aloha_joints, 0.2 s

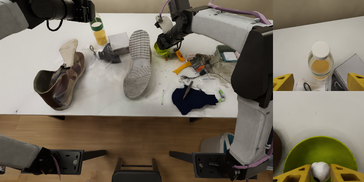R joints 19 132 106 -37 -7 -13, 514 -113 47, 39 25 -89, 55 -84 0, 20. L joints -11 102 85 -19 -1 -1, 509 209 221, 79 -15 -59, -18 -98 1, 58. Camera 57 2 542, 39 1 -92, 2 -100 -1
[-0.199, 1.780, 1.480, -0.332, -0.014, -0.016, 0.62, 0.331, 2.310, 1.846, -0.640, -0.114, -0.220, 0.21]

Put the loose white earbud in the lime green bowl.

[-0.199, 1.780, 1.480, -0.332, -0.014, -0.016, 0.62, 0.335, 2.329, 1.814, -0.604, -0.108, -0.209, 0.18]
